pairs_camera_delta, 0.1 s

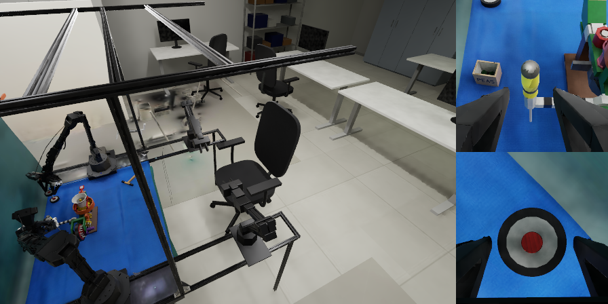R -1140 255 1431, -16 97 18, -95 -20 25, 65. L -903 343 1106, -33 -13 93, 92 -25 30, 34. Camera 1182, 0 -77 -63

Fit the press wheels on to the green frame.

R: position x=-1 y=+4 z=-2 rotation rx=-0.4 ry=+0.1 rz=+0.2 grip=+1 | L: position x=+0 y=+0 z=+0 rotation rx=+0.1 ry=-0.1 rz=-0.1 grip=+1
